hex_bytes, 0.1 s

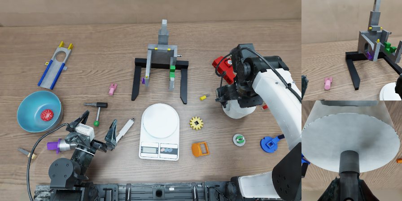R 330 642 250, 43 90 4, -6 -2 100, 16. L -165 595 163, 32 6 94, 95 -7 -32, 90. Camera 792, -1 94 35, 100 1 0

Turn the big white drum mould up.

7DB7CC805802894897FE6800800800800800800004
